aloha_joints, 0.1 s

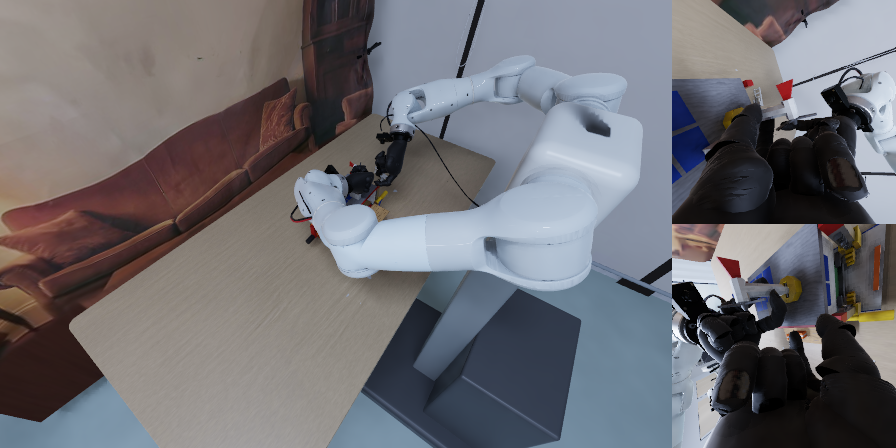R joints -16 -37 -5 -84 -126 -16 -68, 437 -129 173, 30 12 -95, 44 -90 3, 34, tips 5 -128 191, 5 -169 193, -6 -136 119, 4 -135 105, 26 -135 103. L joints 24 -70 1 -54 131 25 64, 491 -88 172, 55 -56 -61, -71 -70 0, 11, tips 23 141 186, 22 164 183, -2 143 106, 14 142 90, 40 133 86. Camera 75 610 843, 39 -54 -75, -81 -59 0
[0.420, -1.230, 0.017, -0.940, 2.283, 0.433, 1.114, 0.12, 0.023, 0.141, 0.186, 0.022, 0.164, 0.183, -0.002, 0.143, 0.106, 0.014, 0.142, 0.090, 0.040, 0.133, 0.086, -0.280, -0.647, -0.080, -1.470, -2.204, -0.278, -1.193, 0.38, 0.005, -0.128, 0.191, 0.005, -0.169, 0.193, -0.006, -0.136, 0.119, 0.004, -0.135, 0.105, 0.026, -0.135, 0.103]

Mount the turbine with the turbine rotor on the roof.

[0.416, -1.239, 0.021, -0.922, 2.287, 0.426, 1.131, 0.00, 0.022, 0.142, 0.186, 0.022, 0.164, 0.183, -0.002, 0.143, 0.106, 0.014, 0.142, 0.090, 0.039, 0.133, 0.086, -0.280, -0.647, -0.080, -1.470, -2.204, -0.278, -1.193, 0.41, 0.005, -0.128, 0.190, 0.005, -0.169, 0.193, -0.006, -0.136, 0.119, 0.004, -0.135, 0.105, 0.026, -0.135, 0.103]
